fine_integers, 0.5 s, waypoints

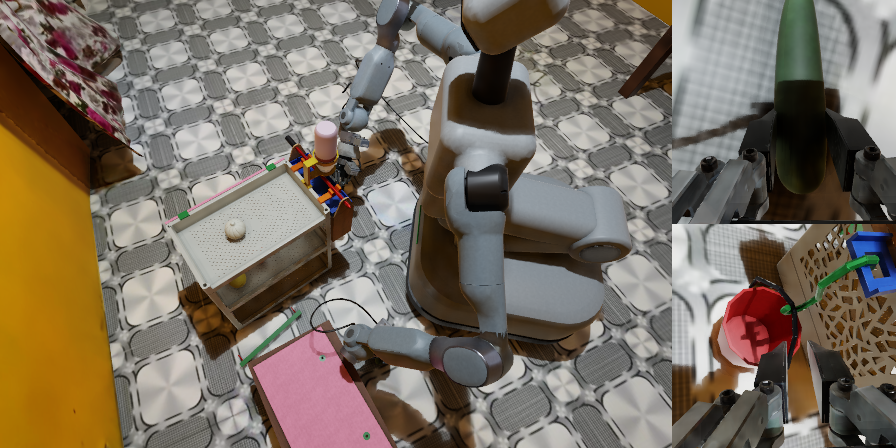R 351 -84 179, 10 70 -71, 75 41 52, 15. L 87 416 19, -32 -14 -94, -77 62 18, 29. Camera 208 707 1366, 9 -49 -87, -98 -18 0
35055,-8393,17915,-11738,-24407,-10737,1488,8657,41646,1906,12381,-24927,-311,2900

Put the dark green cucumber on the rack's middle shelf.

35073,-8373,17917,-11750,-24416,-10723,1557,8630,41540,7060,12351,-24944,-308,0
